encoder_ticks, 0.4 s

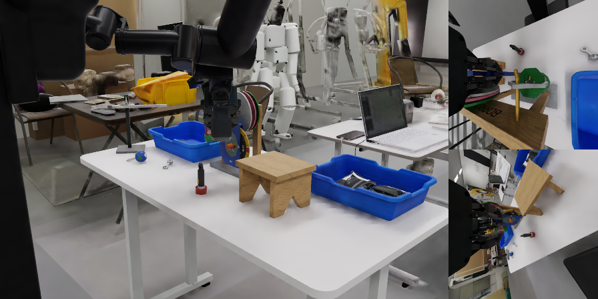R joints -96 -74 146 -125 118 4 14, 348 -165 242, 50 58 -64, -76 66 0, 39. L joints -49 9 -58 -67 161 -37 69, 497 -28 182, -2 -40 -91, 100 -5 0, 12. Camera -436 -1059 540, 64 71 -30, 75 -67 -1
959,1208,3711,624,3393,2091,2209,39,1491,2154,1388,1290,3882,1628,2828,12

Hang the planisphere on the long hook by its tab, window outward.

959,1208,3711,624,3393,2091,2209,40,1486,2149,1389,1304,3883,1635,2826,0
